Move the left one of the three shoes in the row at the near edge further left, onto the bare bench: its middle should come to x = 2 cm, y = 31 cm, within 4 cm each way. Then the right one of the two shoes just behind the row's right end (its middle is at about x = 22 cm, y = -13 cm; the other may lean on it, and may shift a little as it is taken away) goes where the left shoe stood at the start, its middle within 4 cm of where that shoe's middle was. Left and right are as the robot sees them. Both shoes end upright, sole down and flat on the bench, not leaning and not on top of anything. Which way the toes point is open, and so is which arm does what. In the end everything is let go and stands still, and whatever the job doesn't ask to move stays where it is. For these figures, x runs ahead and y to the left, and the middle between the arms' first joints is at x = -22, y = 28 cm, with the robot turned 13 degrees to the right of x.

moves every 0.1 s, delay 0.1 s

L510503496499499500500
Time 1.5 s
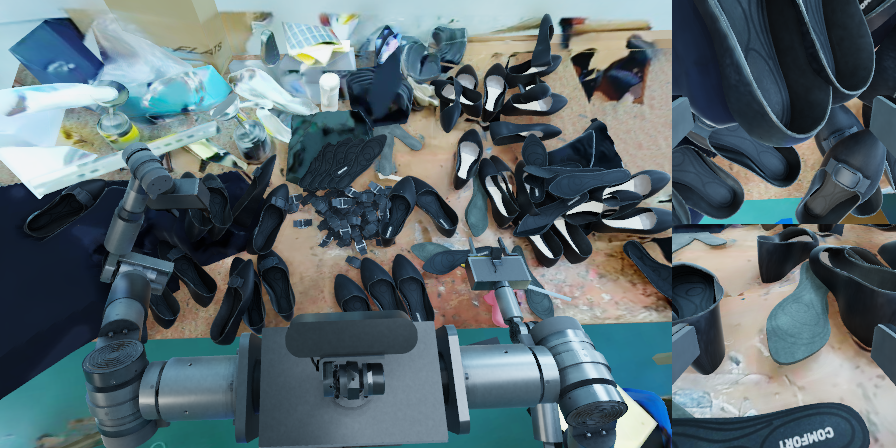C568 R606789353497537593600501503080e620763202 L396759361503600500600497501080e363740317

R498501500 L520506492497497500500
R498501500 L536510487496496499495e510501506
L548513482495495499495e513500507
L552514478493494500493
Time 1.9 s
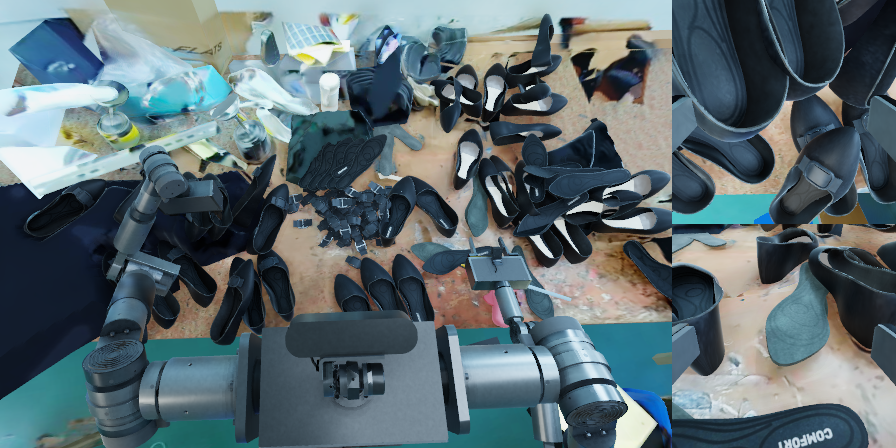C568 R606788353497537593600501503080e620763202 L406763358504600496600496509077e367742318

R498501500 L558515475493494499494
L562516473493494498493e531508506
L562516472493494498494e525503506
L557515472493493500493
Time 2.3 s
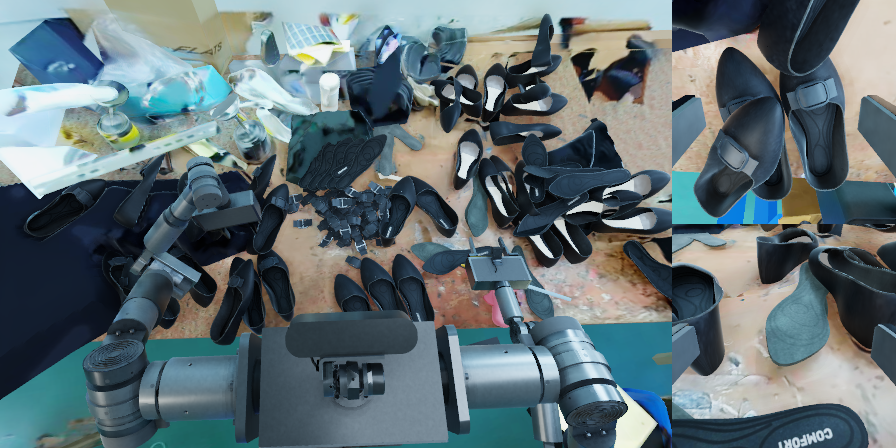C568 R606788353497537593600501503080e620763202 L431769349508599487598495520068e380746321

L558514471493493499495
L560514469493494498493e533508501
L560514467492493498494e531506500
L555514467493493500493
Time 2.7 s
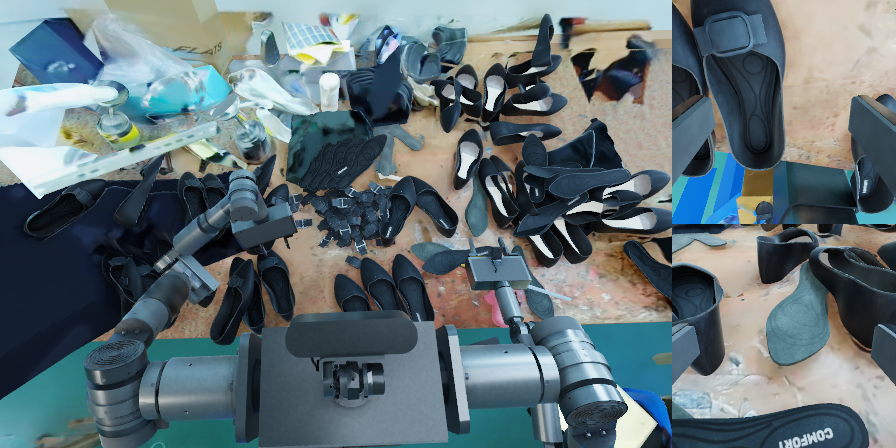C568 R606789353497537593600501503080e620763202 L456776338512597479594496533060e393749322

L557513466493493499494
L558512465492493498493
L557512464492493498494
L549510467493494499494
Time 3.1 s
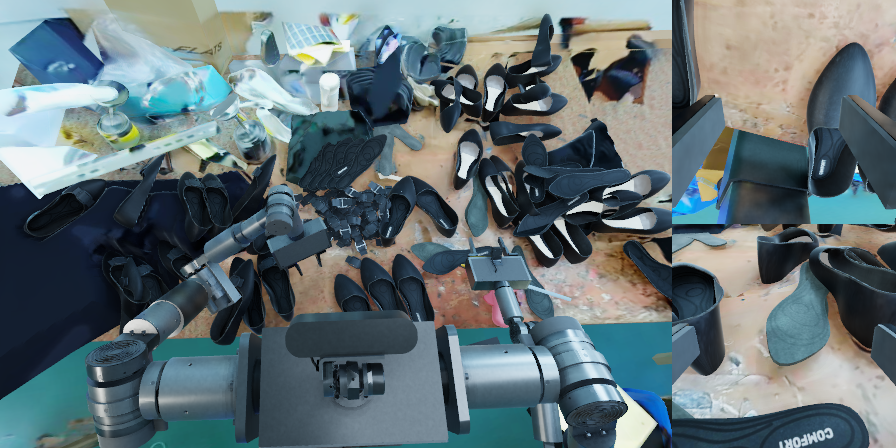C568 R606789353497537593600501503080e620763202 L480781326517594471589498545051e408754319

L542508471494495499500
L529506479496497499500
L518504485498498500500
L508501493
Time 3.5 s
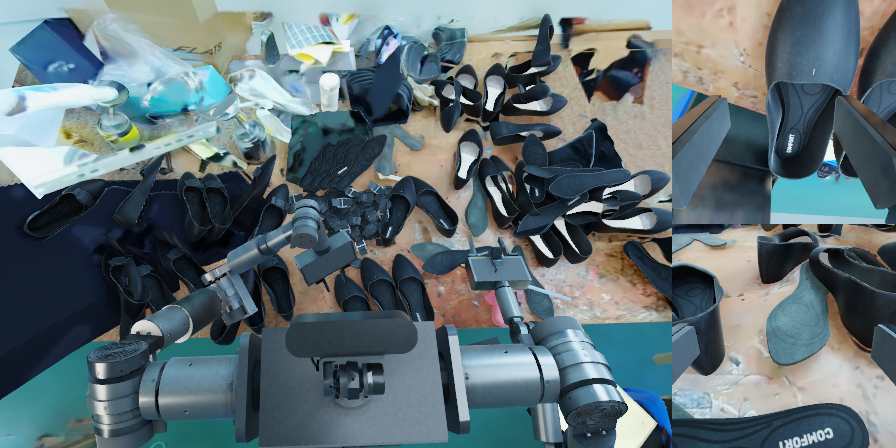C568 R606789353497537593600501503080e620763202 L495785317521592466586500551047e420757314

L502500497
hold
hold
L500508492495501498494
L501516484492502496494
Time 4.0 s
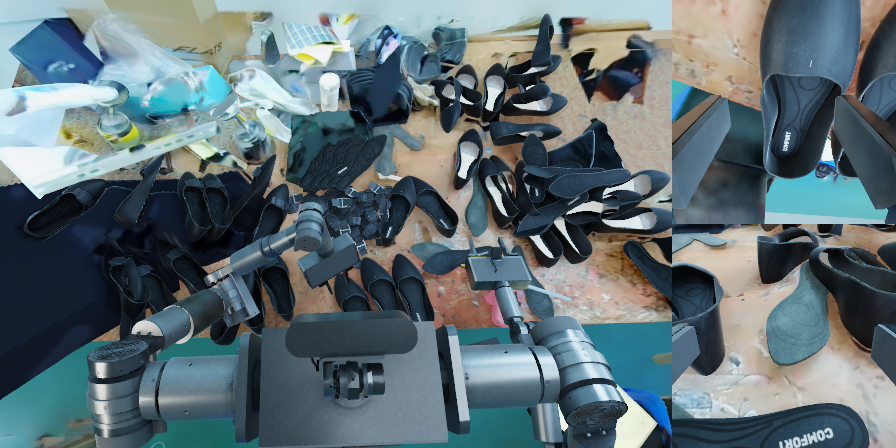C568 R606789353497537593600501503080e620763202 L497786315521591465586500551045e421758312

L502525477489502495492
L502530473486501494493
L502527477490500496500
L502522483495500499500
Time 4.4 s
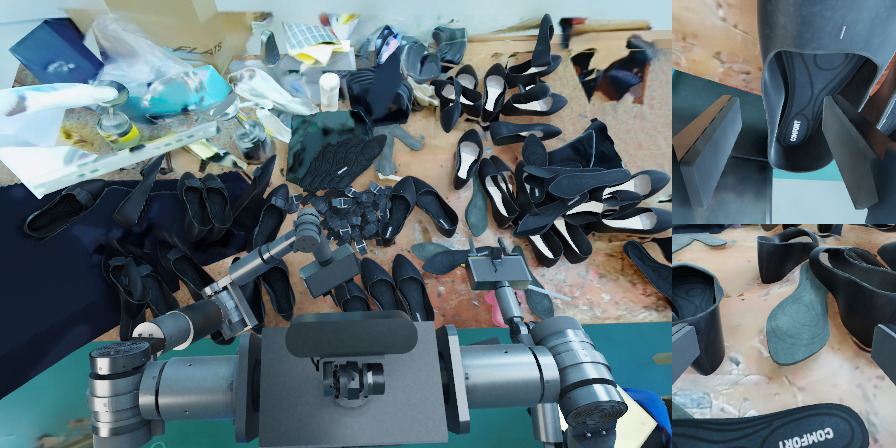C568 R606789353497537593600501503080e620763202 L500795306528583451587500550036e418765306

L503519486
L504518486
L504516487
L503515489
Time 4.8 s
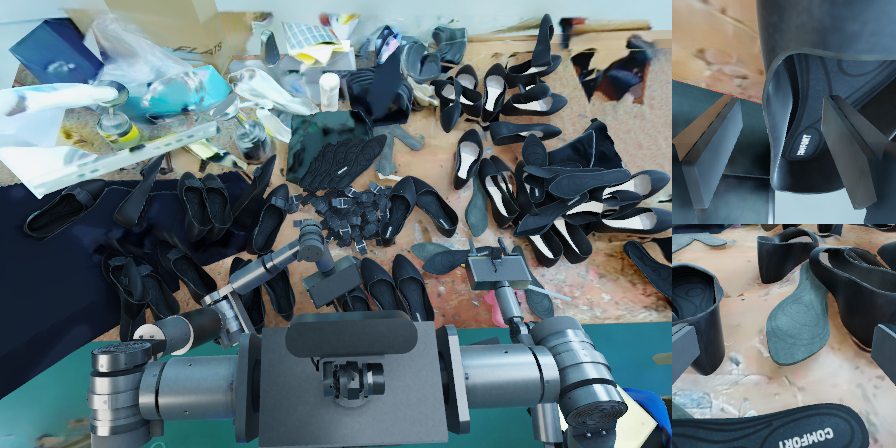C568 R606789353497537593600501503080e620763202 L502802301529581449587500550036e417768300

L501509494500501500465
L499502497500501500465e503504493
L499500499500500500483e503503494
L500500499499500500490
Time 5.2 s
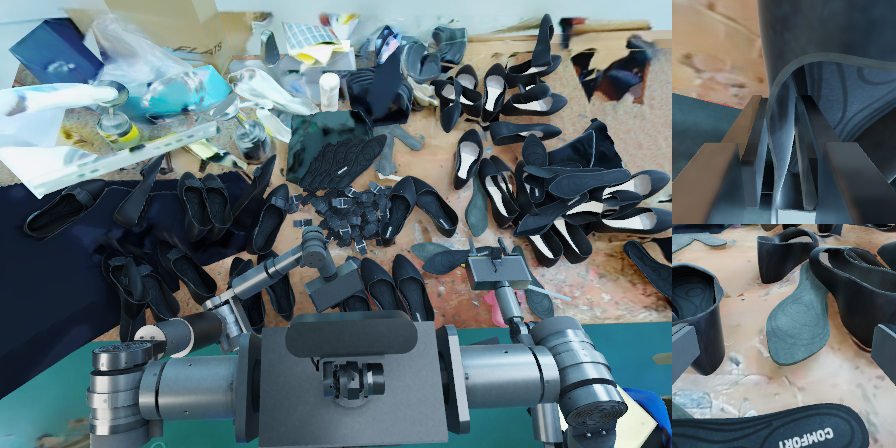C568 R606789353497537593600501503080e620763202 L503806299529581449587500549011e418770298

L500500499499500500490
L500500500500500500490
hold
hold
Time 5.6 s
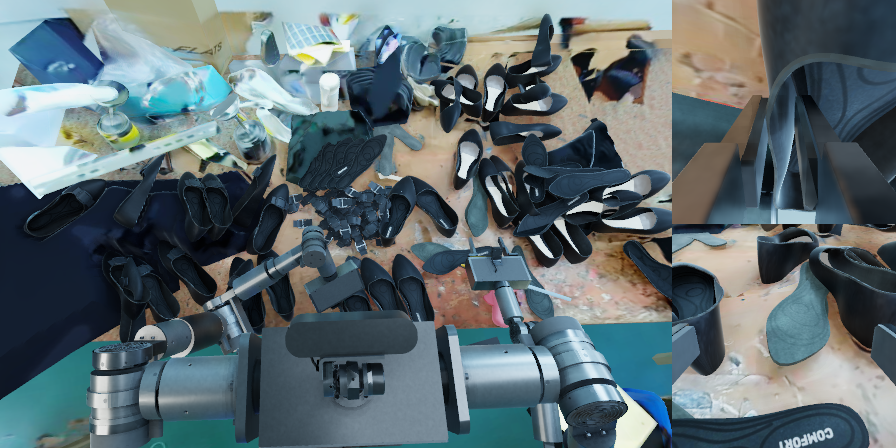C568 R606789353497537593600501503080e620763202 L503806299529581449587500549011e418770298

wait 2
L496492502
L492484503
L484485507500502500490
L478487511500504500490
L470493515500506500490
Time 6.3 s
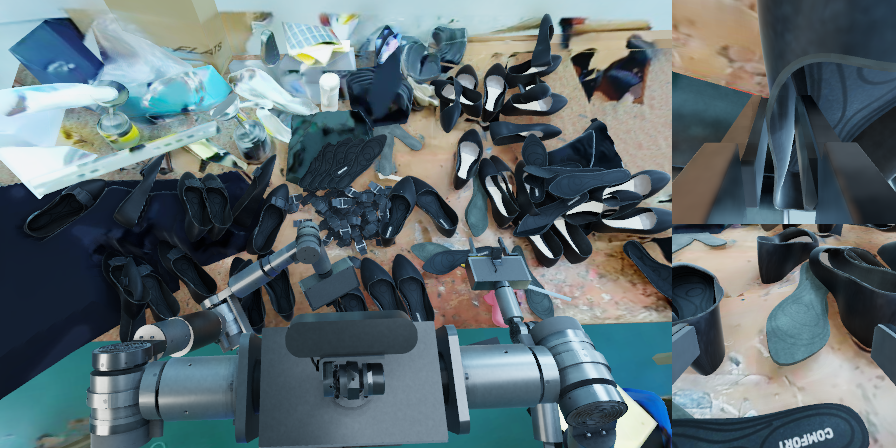C568 R606789353497537593600501503080e620763202 L498801300527581448588501547011e416769299

L465497517501507499490
L462500519501507500490
L461501518500508501490
L464501517500508501490
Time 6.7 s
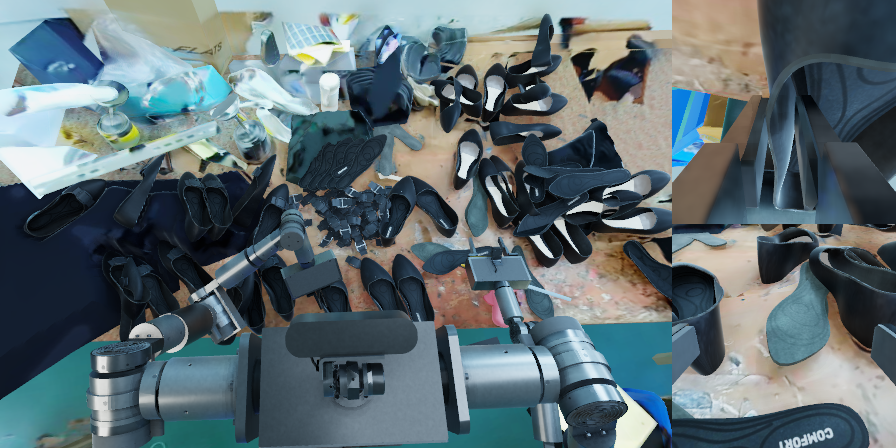C568 R606789353497537593600501503080e620763202 L483799305522581445593500537011e408767303

L466501517501507500490
L474501513501505500490e488497503
L481501509500503500490e494499501
L492500504
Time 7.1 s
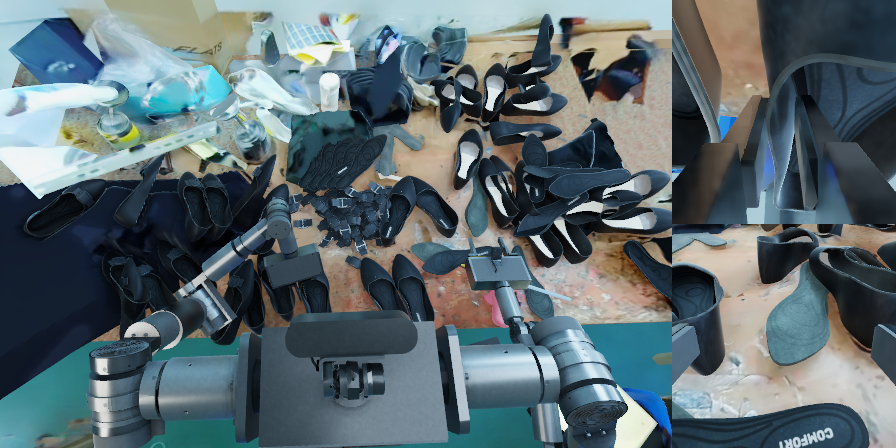C568 R606789353497537593600501503080e620763202 L470800311516581444596501528011e401765306

L498500502
hold
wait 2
L500507500
L500513500
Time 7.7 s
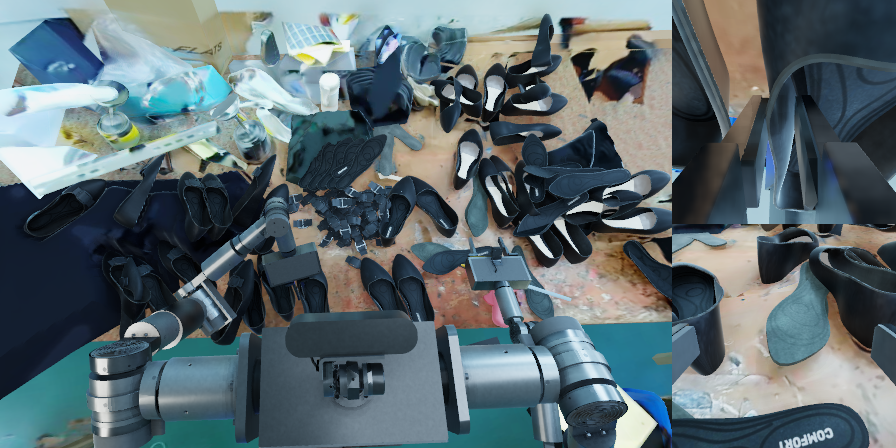C568 R606789353497537593600501503080e620763202 L470800311516581443596500528011e401765306

L499513500
L499512499
L500507499500500501514
L500502499500500501507
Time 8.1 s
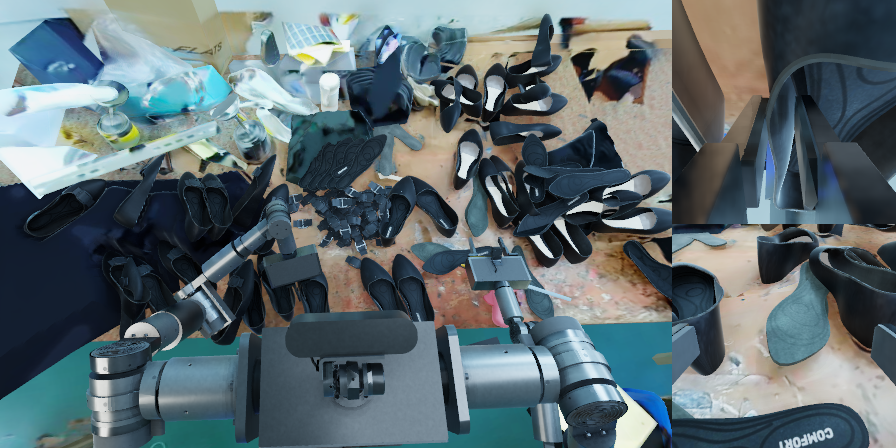C568 R606789353497537593600501503080e620763202 L470805311516581443596500527014e400766305

hold
hold
hold
hold
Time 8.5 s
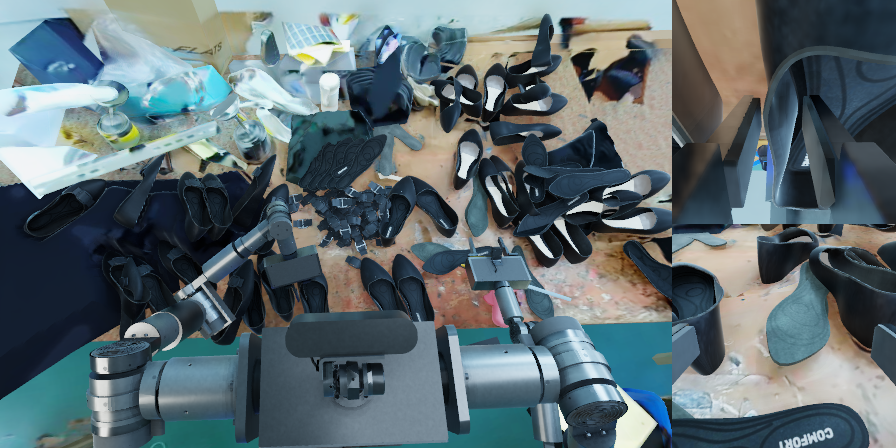C568 R606789353497537593600501503080e620764204 L469805311516581443596500527018e400766305

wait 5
R495496507495498500500 L499492507
R490492514490495499500 L498483513
R484481527486492498492 L497473521
R480477534481490498492 L495468525
R478471542480489498491 L489466531501500499504
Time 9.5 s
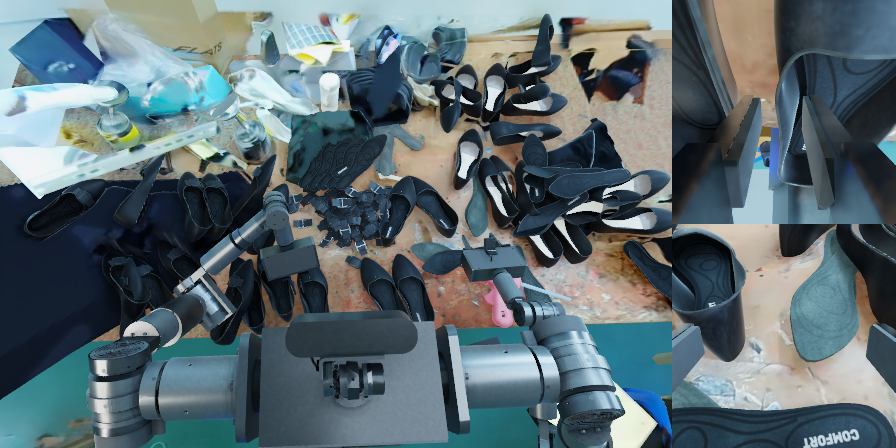C568 R599789357490557581599501511074e620772222 L467798317515581443596501527018e400762310

R476471546479489498493e500517653 L483466534
R474473549479489498491e492495650 L476467538
R472477549479488498493 L472468540e480464530
R471483549478488498492 L473472537e478464528
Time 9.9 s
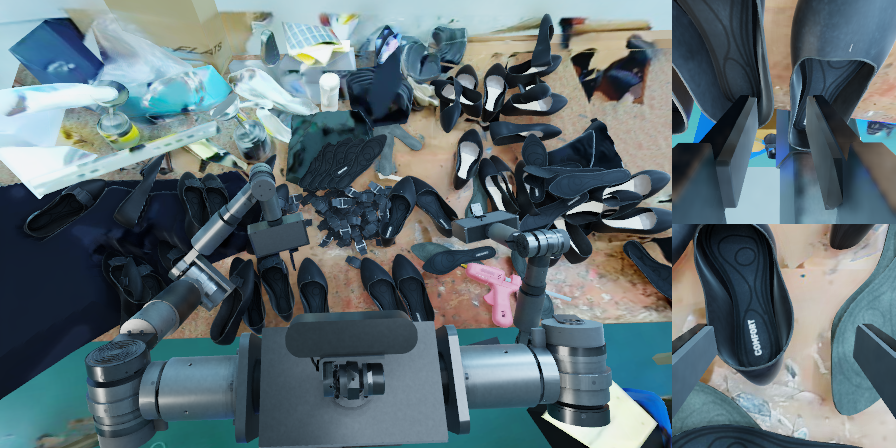C568 R589783371482583553596504526062e618777278 L460784330516580443596500527021e398752319

R470488547477488498493 L474475534
R471492542479489499493 L482482524
R474496537481490499495 L489487516
R481499527486493499500 L495493508e490485509
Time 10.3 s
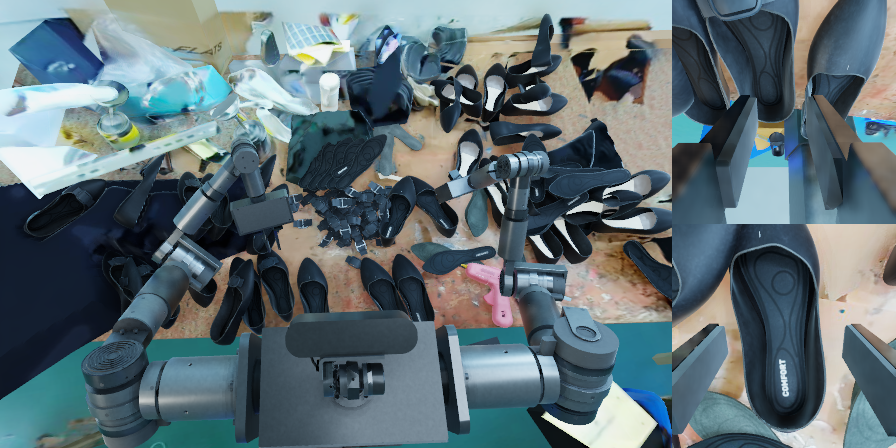C568 R577782387479596519591512539052e610762315 L451775341516581444596500527021e392741327

R487498519491496499500 L498498503e490488506
R494499509495498500500 L497500501
R497498503
hold
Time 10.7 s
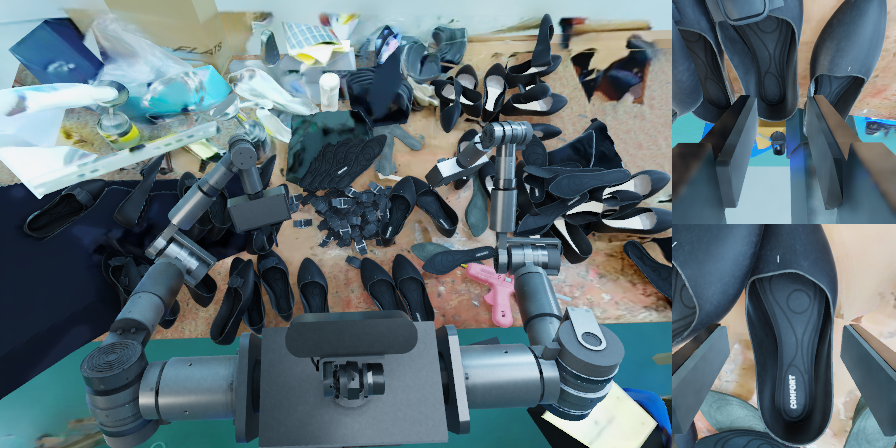C568 R572782393480598506589516543051e605753326 L449774342516581444596500527021e389738329

hold
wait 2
R506508497500500500495
R512517493500500500495
R519528489500501500493
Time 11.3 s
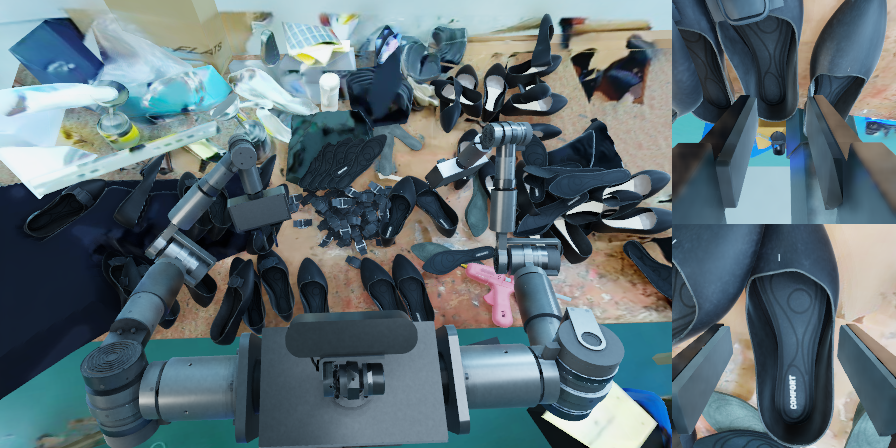C568 R573784393480598506589516543048e605754324 L449774342516581444596500527021e389738329

R524533486500501500494
R520533487499501500495
R514531491
R507527494
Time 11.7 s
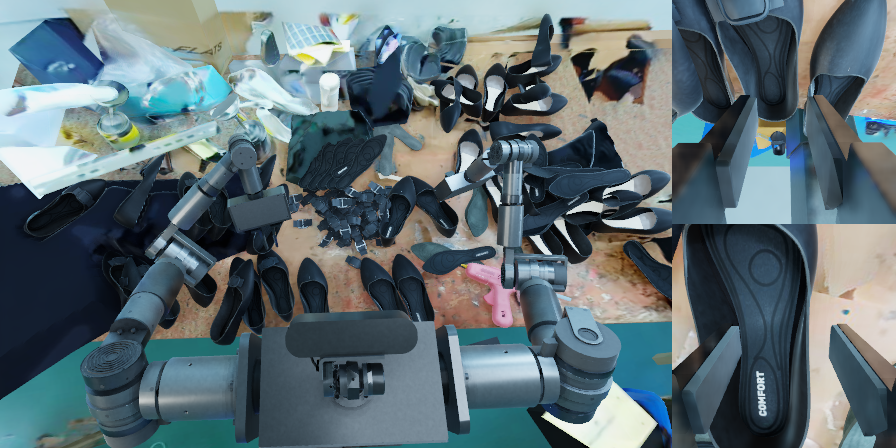C568 R581797389479598507589516543040e611761316 L449774342516581444596500527021e389738329

R503524496
R499521499
R497519500
R498511499500500500460
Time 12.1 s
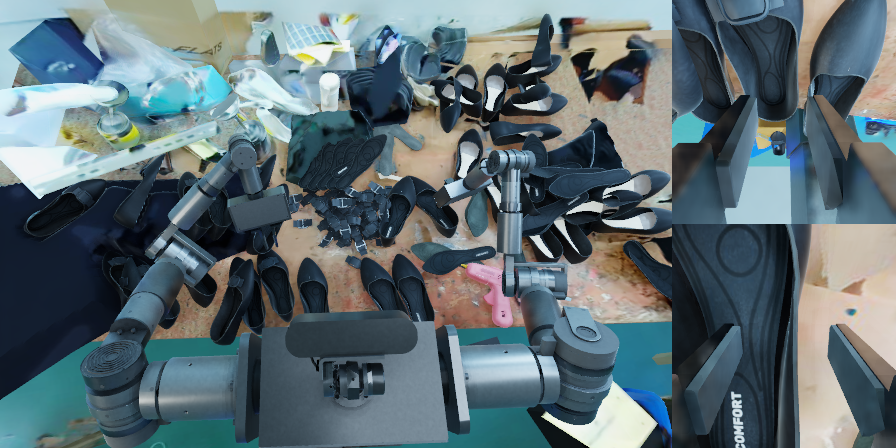C568 R582806389479598507589516542039e612763313 L449774342516581444596500527021e389738329

R499503499500500500460
R500500499500500500480
R500500500500500500485
R500500500500500500485
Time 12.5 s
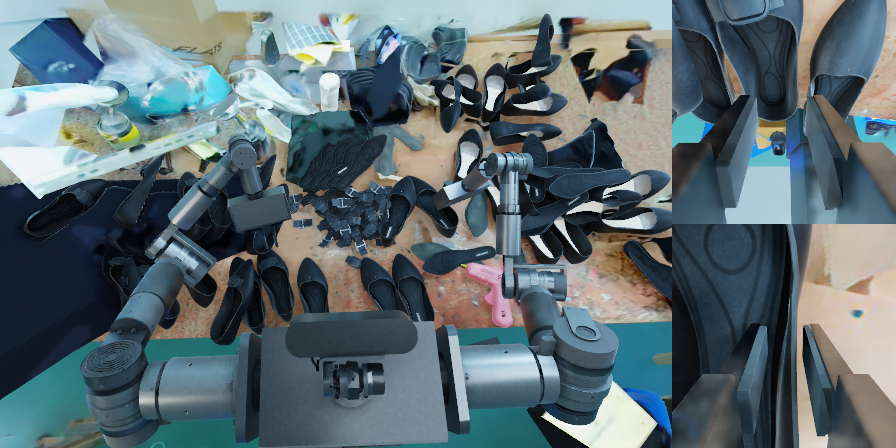C568 R582807388479598506589516542016e612764312 L449774342516581444596500527021e389738329

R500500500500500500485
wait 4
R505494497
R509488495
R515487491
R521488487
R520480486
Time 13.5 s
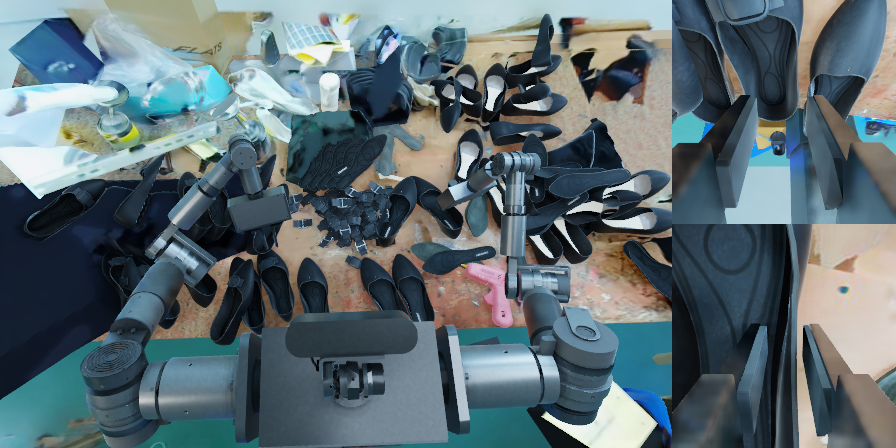C568 R586803385479598506589516542016e614764312 L449774342516581444596500527021e389738329

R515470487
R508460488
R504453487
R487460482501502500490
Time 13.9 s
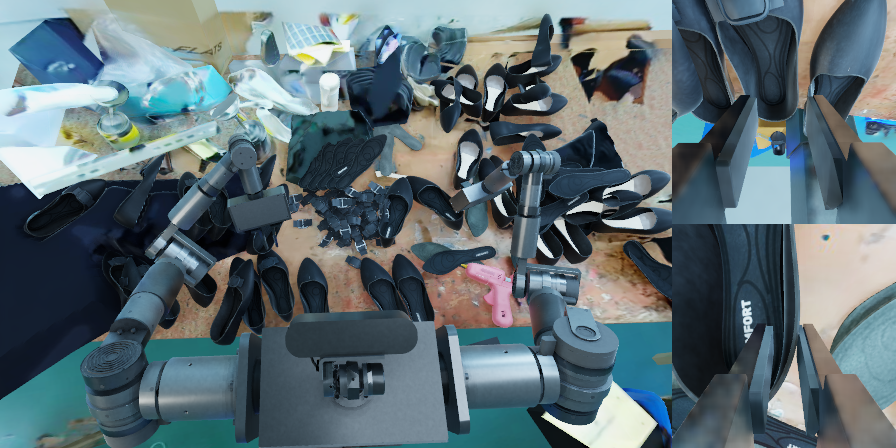C568 R591790378480598505589516543005e617763312 L449774342516581444596500527021e389738329

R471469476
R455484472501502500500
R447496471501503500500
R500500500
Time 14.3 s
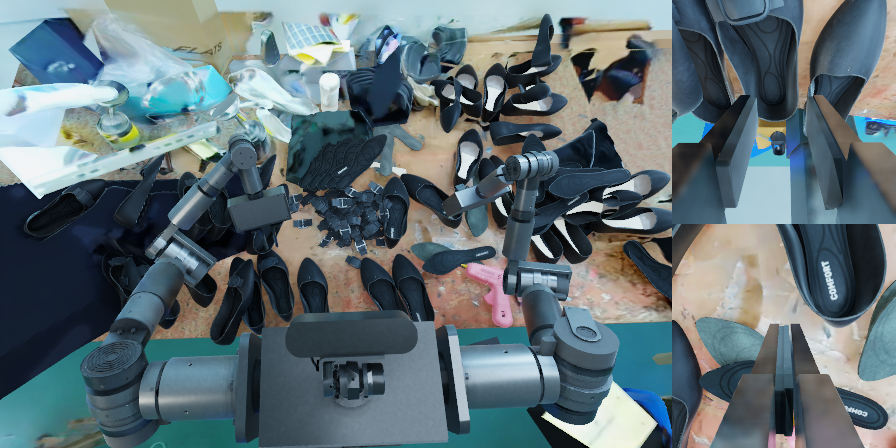C568 R579779368480598508591516538000e612763314 L449774342516581444596500527021e389738329

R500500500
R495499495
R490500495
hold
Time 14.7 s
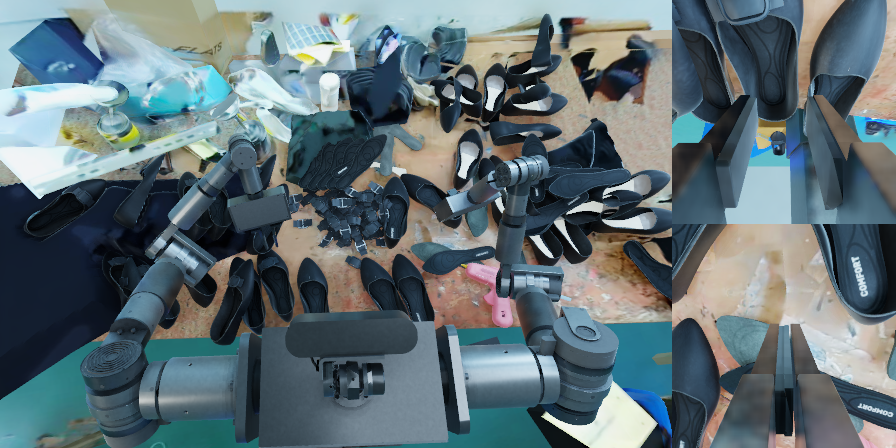C568 R576779366480598508591516538000e608764313 L449774342516581444596500527021e389738329

hold
R499500509500499500514
R499499517500497499507
R498498528500494500505
R498498537500492500505
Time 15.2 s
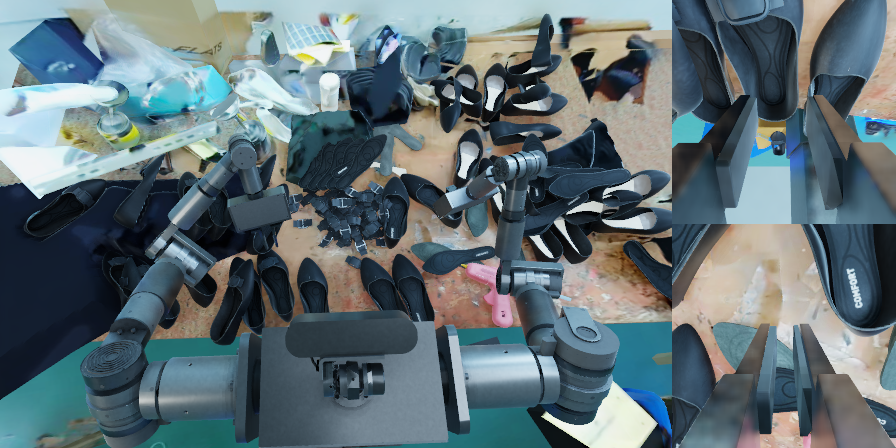C568 R575779373480598506589516543009e608760317 L449774342516581444596500527021e389738329

R498501544500491500513e506475527
R498503548500490500510e504472528
R500504543500491499510
R498504536500493500507
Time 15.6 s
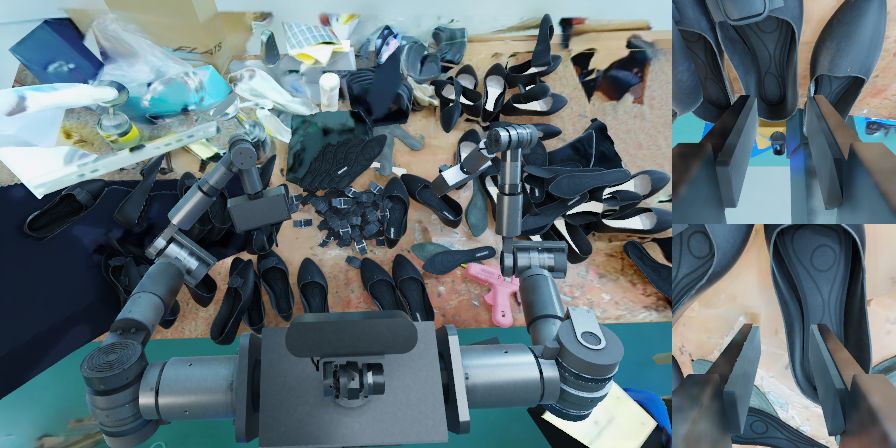C568 R574781389479598504583516554024e609753325 L449774342516581444596500527021e389738329

R499504525500495500505
R499502517500497500500
R499500508
R500499502
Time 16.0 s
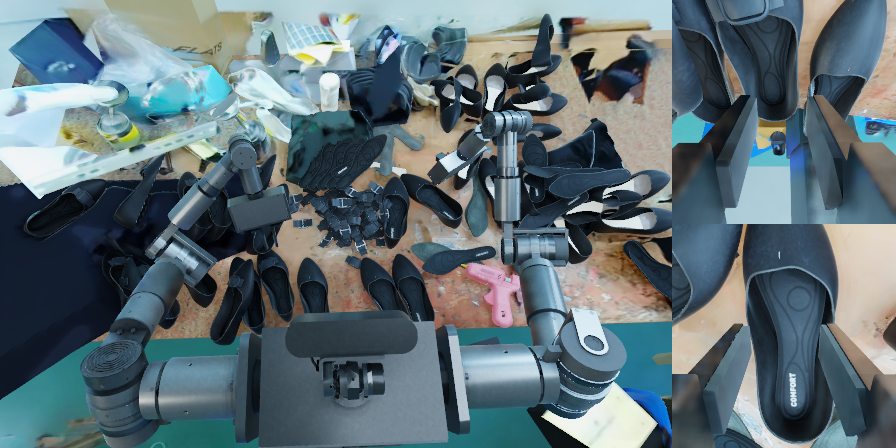C568 R573782399479598503579516559031e608747330 L449774342516581444596500527021e389738329

R500500500
hold
R507508498
R514517496
R521528493499501499500
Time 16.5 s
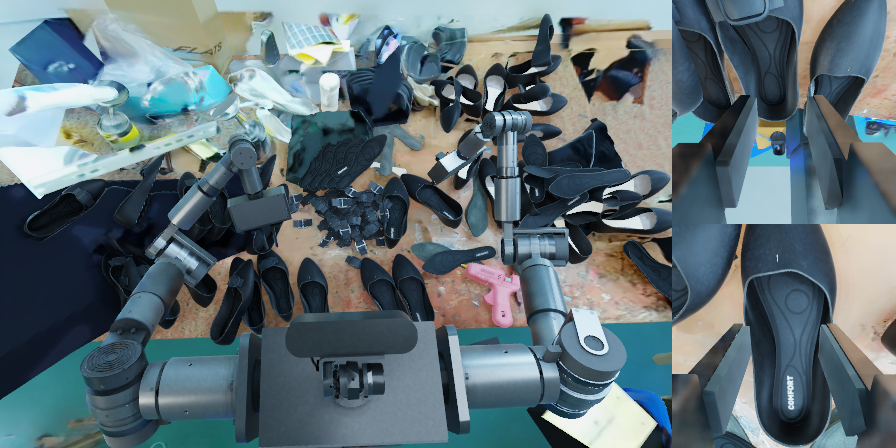C568 R574784399479598503579516559031e608748329 L449774342516581444596500527021e389738329

R525533491499502500500
R521533492
R515531494499502500500
R507526496
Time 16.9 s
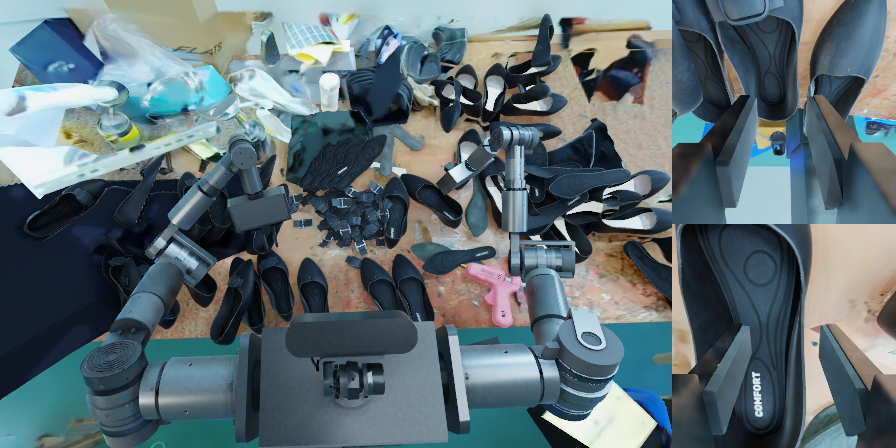C568 R582796397479598503580515558031e614753324 L449774342516581444596500527021e389738329

R503524497
R499521498
R498519499
R498511499500500500468
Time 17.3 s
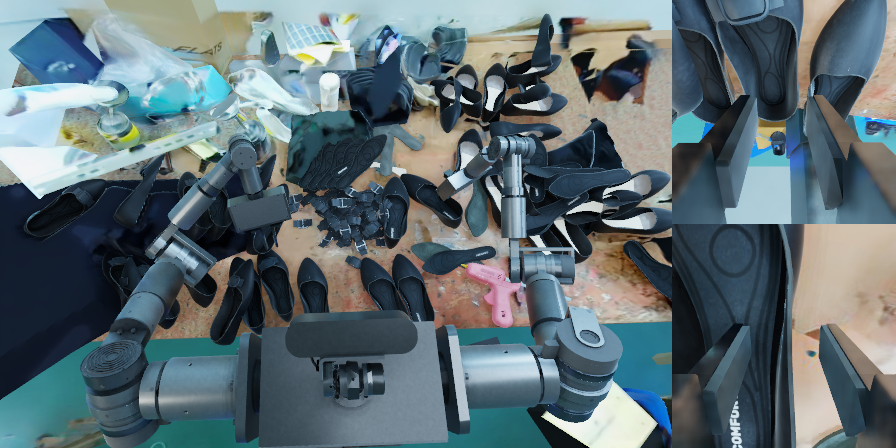C568 R584805396479598503581516557031e614757320 L449774342516581444596500527021e389738329

R499503499500500500468
R500500500500500500484
R500500500500500500484
R500500500500500500484
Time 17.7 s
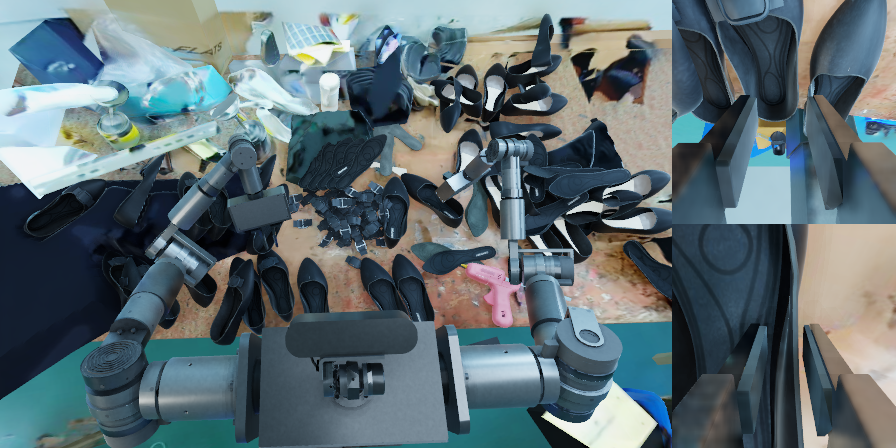C568 R583807396479598503581516557016e614757320 L449774342516581444596500527021e389738329

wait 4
R505492499
R510484497
R511476497
R511471497
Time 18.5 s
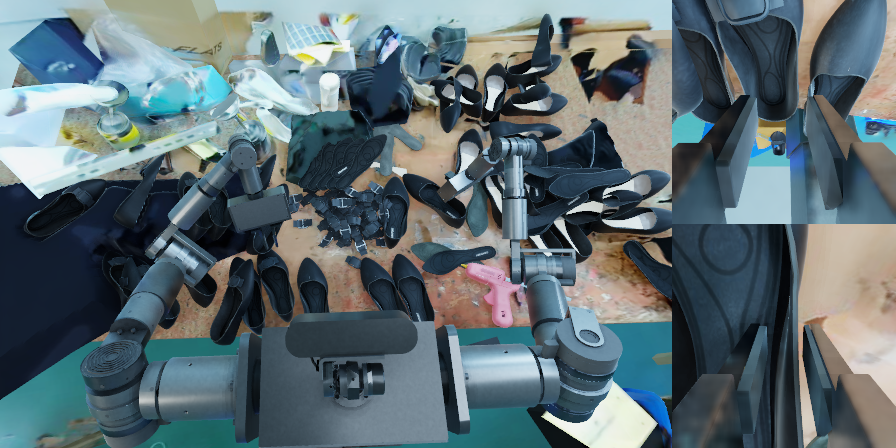C568 R585803394479598502580516557016e615756320 L449774342516581444596500527021e389738329

R508463495
R506457494
R495458489
R485461484501502500490
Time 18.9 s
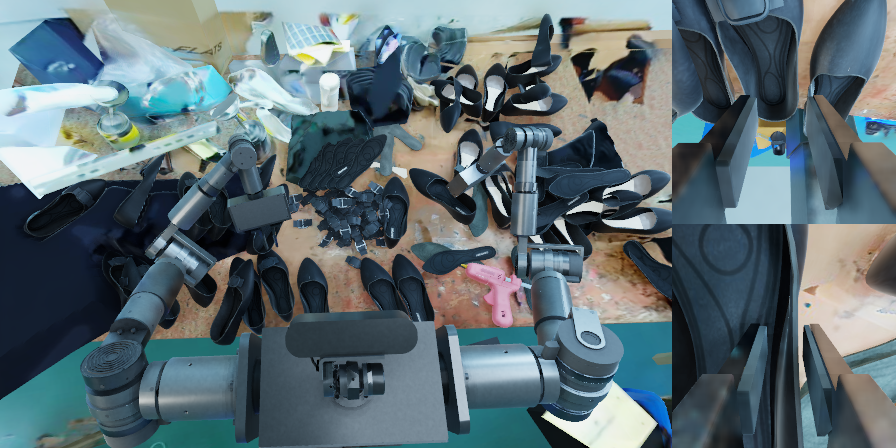C568 R588788391479598502581516557016e617754322 L449774342516581444596500527021e389738329

R467477476501504500490
R454490471501506500490
R446499465500505500490
R445500464500504500490
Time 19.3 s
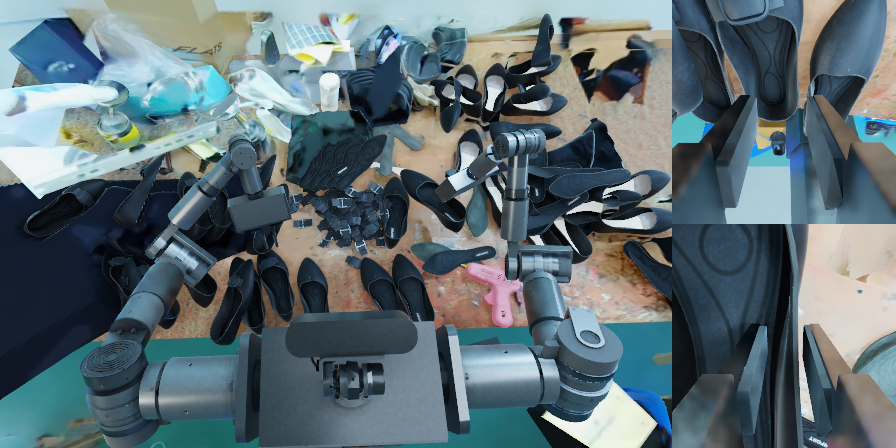C568 R575779381480598504585515550016e610756321 L449774342516581444596500527021e389738329

R446501462500504500490
R448501460501505501490
R451502456501505501490
R454503454500505500490e473515480
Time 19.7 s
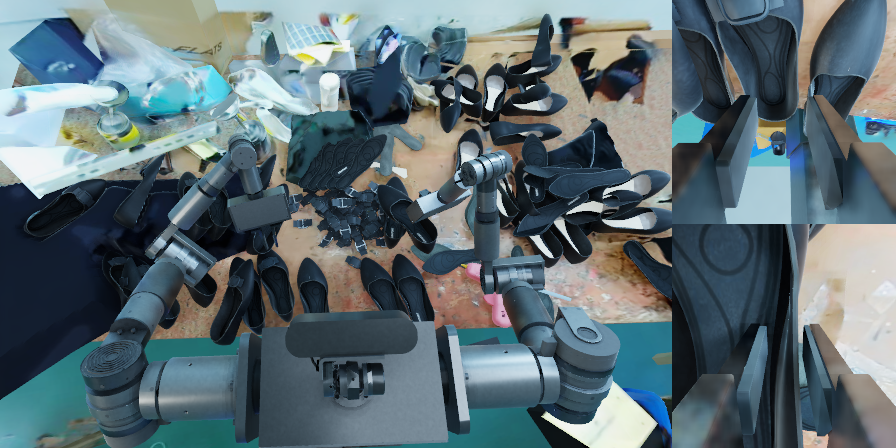C568 R553779362480598507590515542016e595764313 L449774342516581444596500527021e389738329

R456502452500505500490e475513479
R460502450500505500490
R461502447500505501490
R462502446500505501490
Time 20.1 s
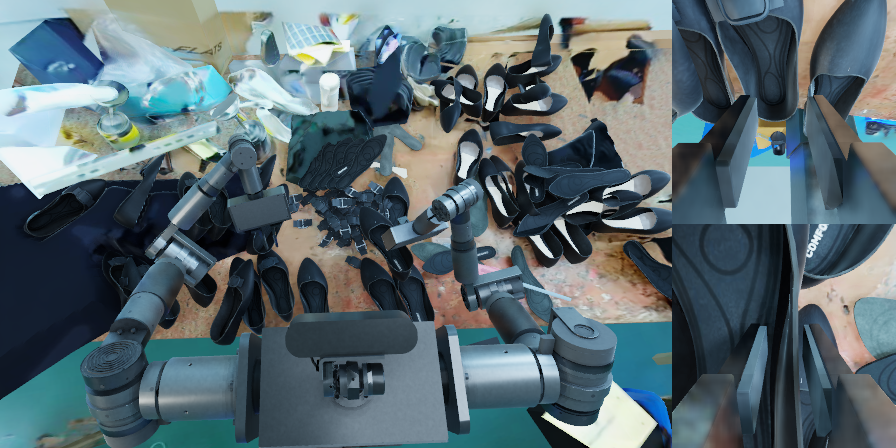C568 R539780344481598508593515534016e585769304 L449774342516581444596500527021e389738329

R463503446500505501490
R464502445500504501490e477508474
R468505449500504500490e484507476
R473509455500503500490
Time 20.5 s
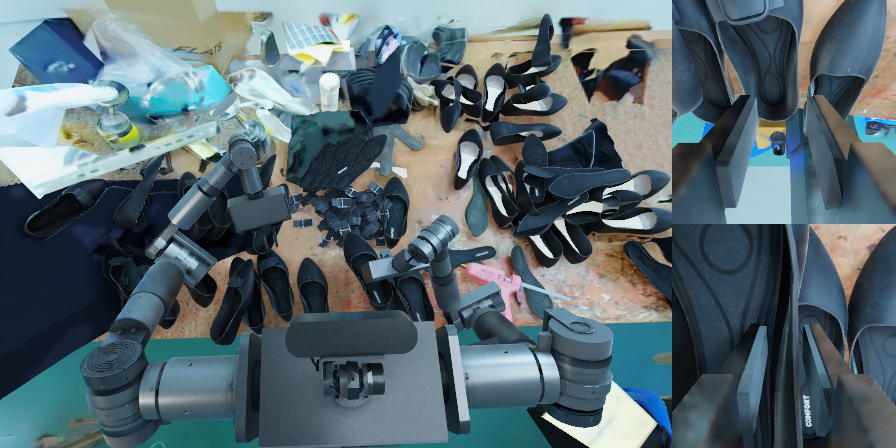C568 R525782321482598510596515525016e575774292 L449774342516581444596500527021e389738329

R478515461
R483519465
R489517473e507508483
R493514480e509505492
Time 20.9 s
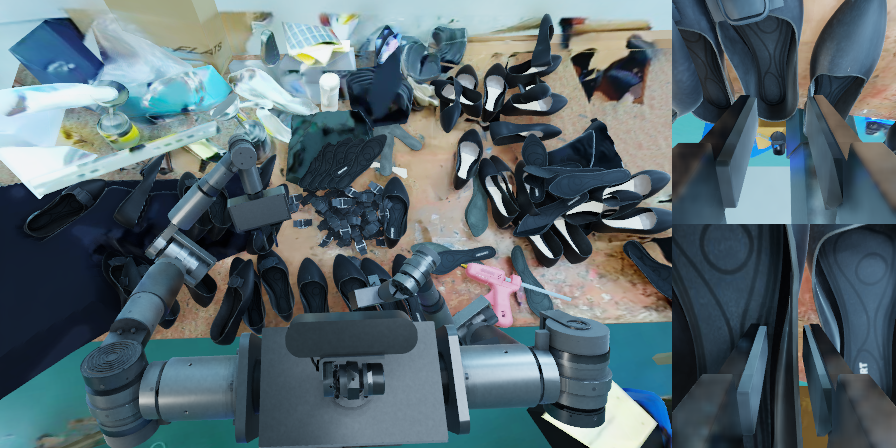C568 R517787306481598510596516523016e573777281 L449774342516581444596500527021e389738329

R498508492
R500503498
hold
hold
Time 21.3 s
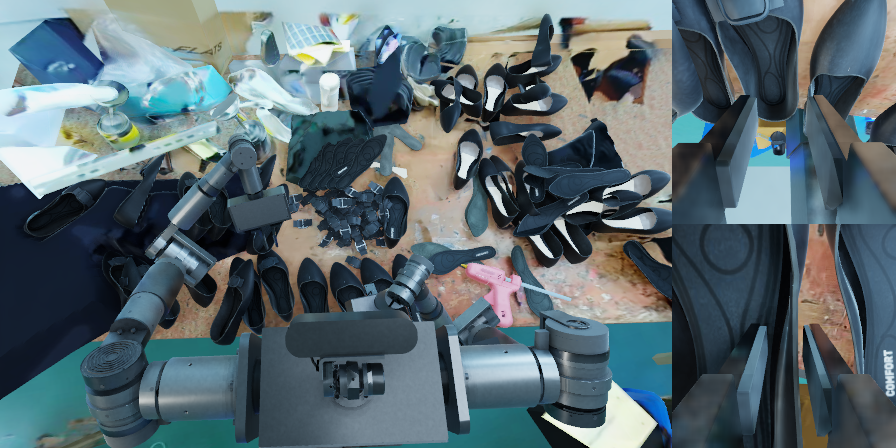C568 R516790302481598510596516524016e575778278 L449774342516581444596500527021e389738329

R500509500
R500519501
R502527500
R503531500
R503527499
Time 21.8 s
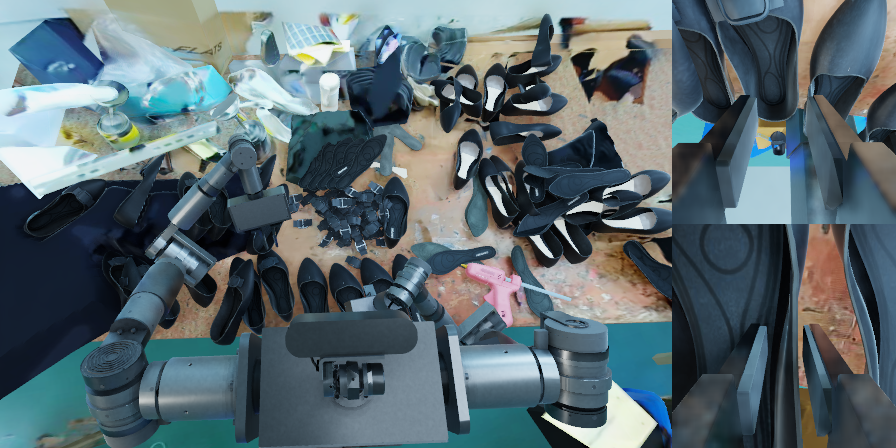C568 R515798303480598510596517524016e580780275 L449774342516581444596500527021e389738329

R503521498e515504495
R502516499e512502498
R502514500
R501507499
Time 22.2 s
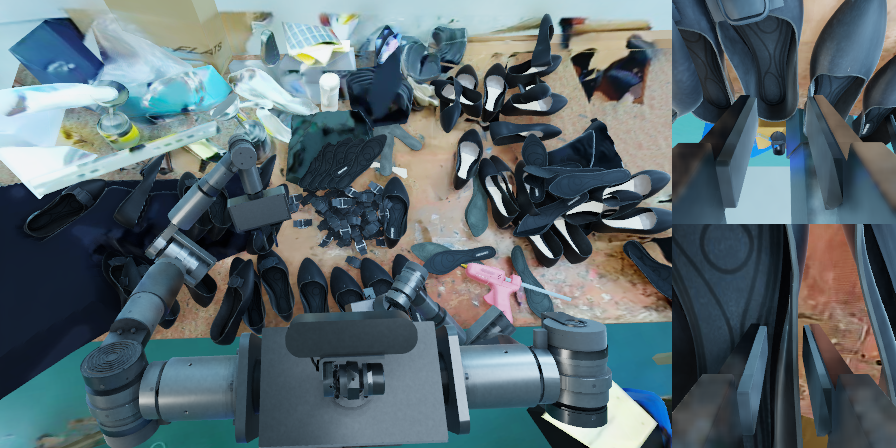C568 R516806303481598510596516524016e586782273 L449774342516581444596500527021e389738329

R501502499
hold
hold
R500500500500500500514
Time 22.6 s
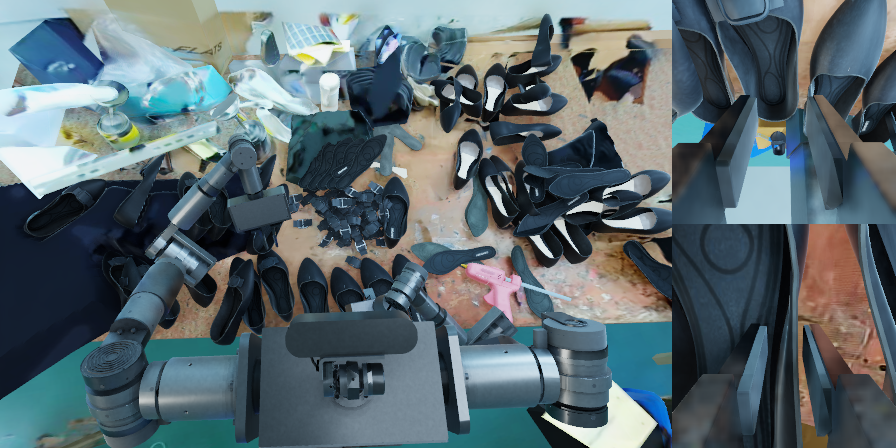C568 R516807303481598510596516524016e587782272 L449774342516581444596500527021e389738329

R500500500500500500510
hold
hold
hold
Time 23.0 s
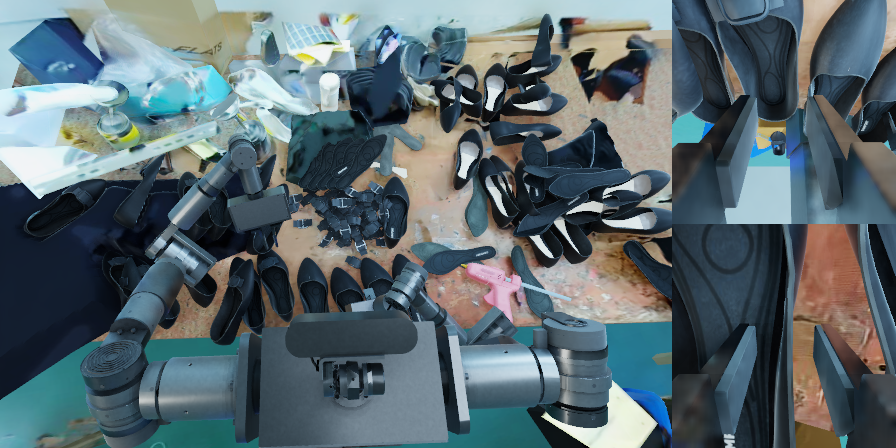C568 R516807303481598510596516524026e587782272 L449774342516581444596500527021e389738329

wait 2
R502489498
R504477497
R499464502
R493455507
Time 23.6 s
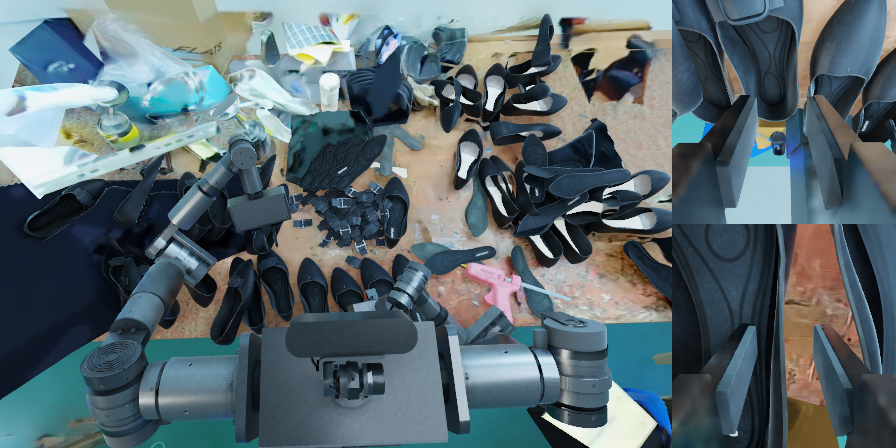C568 R518800302483598509596515523026e582780276 L449774342516581444596500527021e389738329

R481457515
R473462521
R476473518e474480534
R482481514e485483529
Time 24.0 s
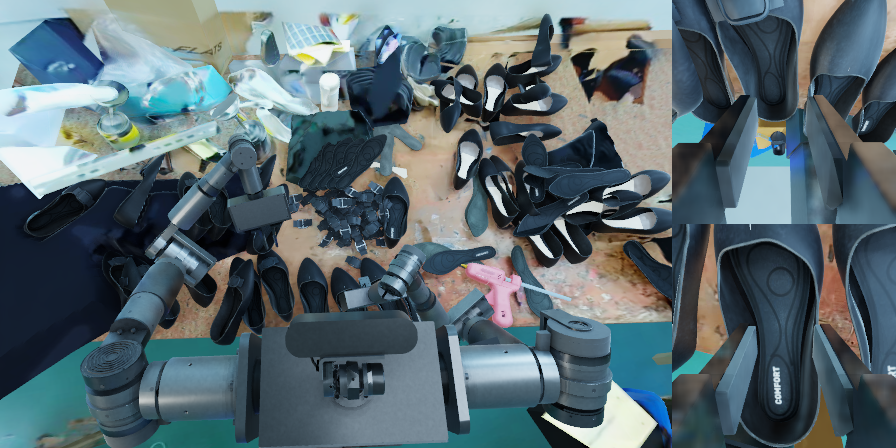C568 R511786307481598509596516523026e570775285 L449774342516581444596500527021e389738329

R492491509
R497496503
hold
hold
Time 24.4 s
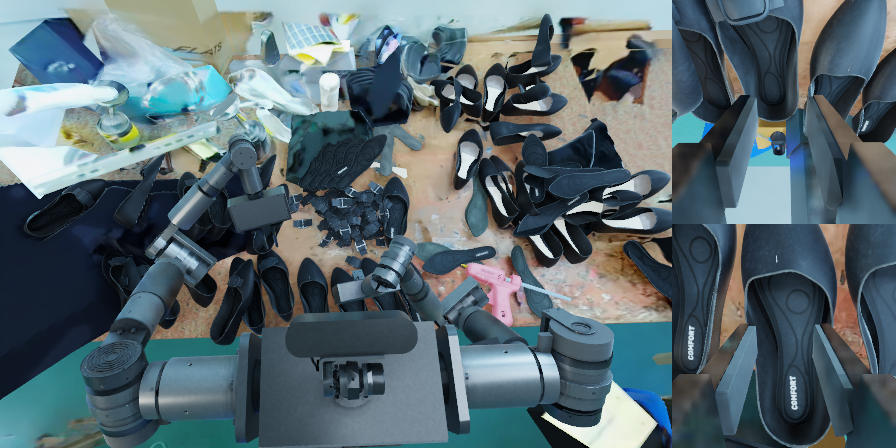C568 R508783310481598510596516524026e567771292 L449774342516581444596500527021e389738329

R504499510
R507498519500500499500
R514497533
R518496543500500498500e521487537
R523496553500501497493e527483543
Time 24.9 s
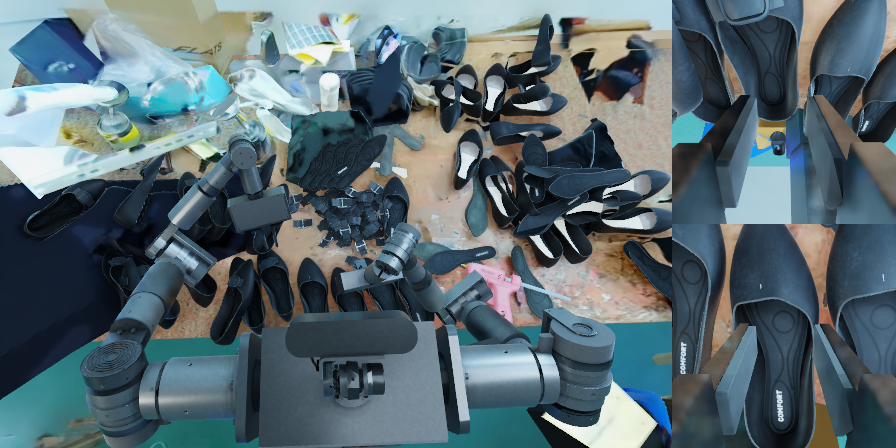C568 R511782319482598509596515524026e570769298 L449774342516581444596500527021e389738329

R526495561501501496493
R527496562501501497494
R527496561501500497500
R527497560500500497495
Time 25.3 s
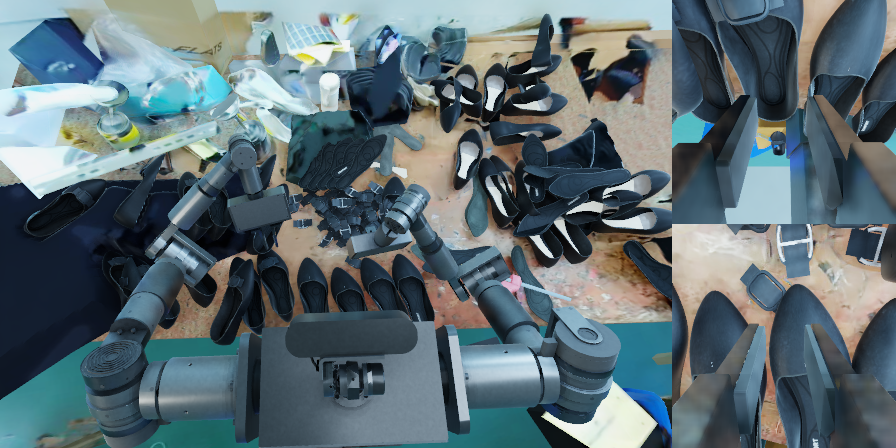C568 R520780343486599510596511525017e579762313 L449774342516581444596500527021e389738329

R527497560500501497500
R527498559500501497500e521477527
R527498559
R529499559501501498500
